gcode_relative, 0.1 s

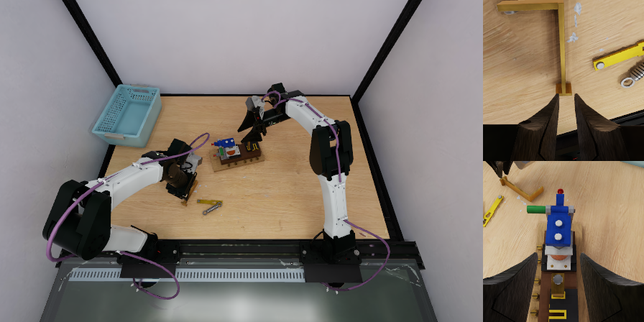R 402 -6 151, -26 93 -25, 96 26 0, 48. L 196 207 49, 13 -15 -98, -40 -91 8, 16. Camera -119 -3 849, 50 0 -86, 0 -100 0

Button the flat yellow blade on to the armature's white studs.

T1 G91 G1 X0.0 Y0.0 Z0.0 A0.0 B0.0 C0.0 S48.7
T2 G91 G1 X0.3 Y-0.1 Z-0.1 A0.0 B0.0 C0.0 S17.1
